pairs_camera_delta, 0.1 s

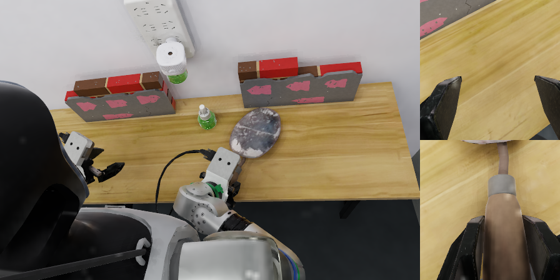R 47 95 730, 44 -11 89, 84 39 -37, 31. L -233 43 742, 54 -29 79, 82 42 -39, 67. Camera 717, -20 -44 -88

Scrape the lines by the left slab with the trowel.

R: position x=-6 y=+7 z=+10 rotation rx=-1.2 ry=+1.2 rz=+0.1 grip=-31 | L: position x=+0 y=+0 z=+0 grip=+1
